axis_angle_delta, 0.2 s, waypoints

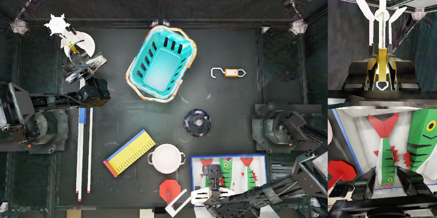R -243 -178 30, 1 -1 -100, 3 -100 1, 52. L 276 308 147, 84 52 -16, -53 85 -1, 9. Camera -1 3 888, 9 -1 -100, 0 -100 1

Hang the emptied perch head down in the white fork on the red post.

right position: 0.0 -0.3 -0.1; rotation: -0.25 -0.11 -0.96 0.1; gripper: 3.6
left gripper: 0.4
